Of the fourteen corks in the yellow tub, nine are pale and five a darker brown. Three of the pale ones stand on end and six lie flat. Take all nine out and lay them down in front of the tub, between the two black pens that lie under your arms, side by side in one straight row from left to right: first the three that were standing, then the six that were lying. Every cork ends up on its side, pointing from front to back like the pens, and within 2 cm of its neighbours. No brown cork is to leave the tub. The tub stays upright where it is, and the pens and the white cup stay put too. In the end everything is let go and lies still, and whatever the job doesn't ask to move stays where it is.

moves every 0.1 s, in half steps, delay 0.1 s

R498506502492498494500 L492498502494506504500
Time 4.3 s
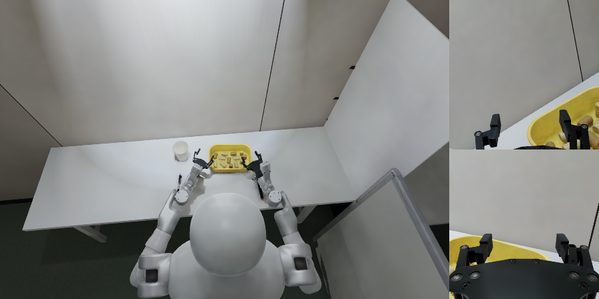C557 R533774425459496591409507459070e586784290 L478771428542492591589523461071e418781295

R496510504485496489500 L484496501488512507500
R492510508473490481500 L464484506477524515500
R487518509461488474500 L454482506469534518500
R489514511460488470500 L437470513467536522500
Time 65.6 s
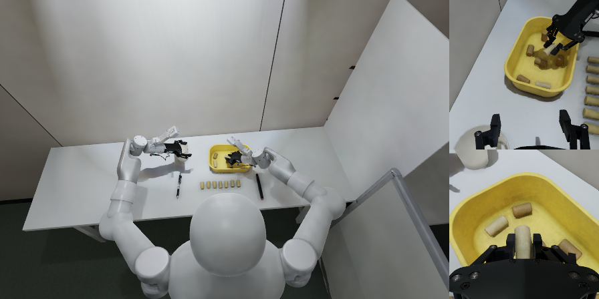C557 R506790430442567547438501422019e599732344 L455765429575558531538500407071e398737330

R531478452498536502490e540534458
R531484450498536504490e532538460
R533490450498538504490
R535496446498542502490
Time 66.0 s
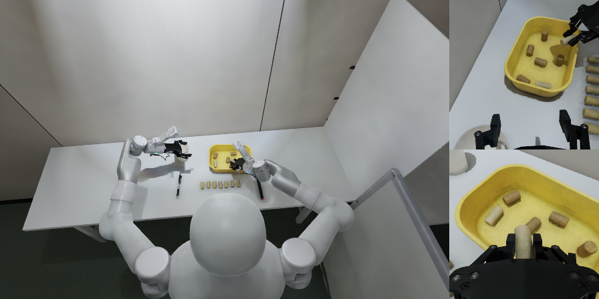C557 R513786421456567560418499442019e607738336 L455765429575558531538500407071e398737330

R535500444498544504490
R544522434498550504490
R550540429498556504490
R540570432496548504490
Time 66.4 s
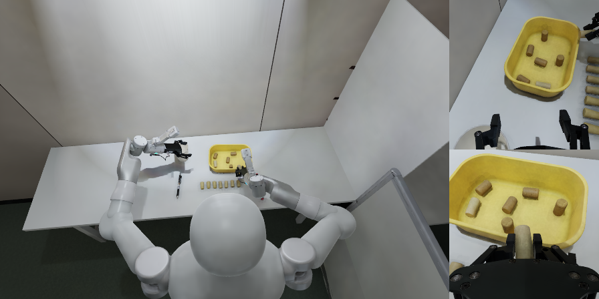C557 R523788411480566572403497476019e609744330 L455765429575558531538500407071e398737330

R527590443496538502490
R518582465496522500490
R507564480496508500490
R504540494
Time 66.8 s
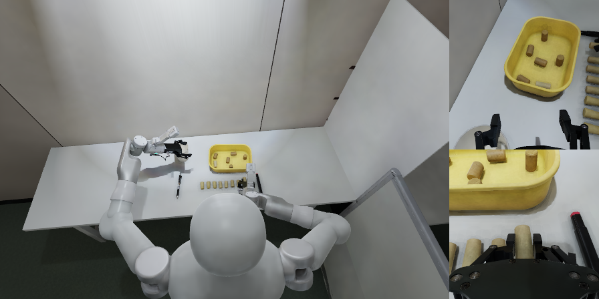C557 R529802402496567574400495499019e606752327 L455765429575558531538500407071e398737330

R500530496
R500514500500500500514
R502506500500502500507
hold
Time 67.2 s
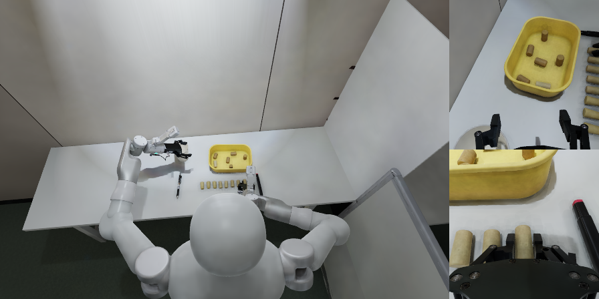C557 R529807401497567574400495500023e606754326 L455765429575558531538500407071e398737330

hold
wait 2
R498478502500496500500
R494456504500494500500
R477422521502476498521
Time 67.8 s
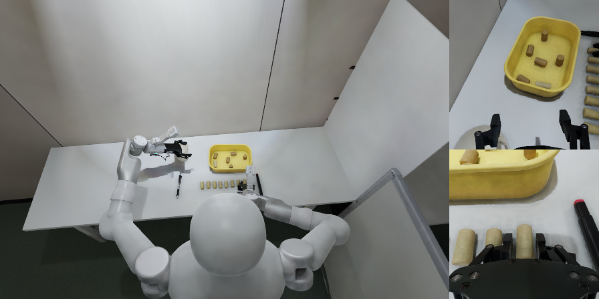C557 R528805401496568573400496499026e606753327 L455765429575558531538500407071e398737330

R460408532502458494521
R451414545504448492515
R445434547504440492500
R453458546502446494500
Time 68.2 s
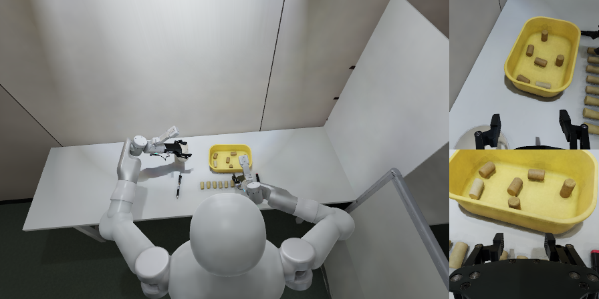C557 R518790406474568569406499466046e608744331 L455765429575558531538500407071e398737330

R462470544502452492500
R464484538502456492500
R464488534502460494500
R466494532500462494500
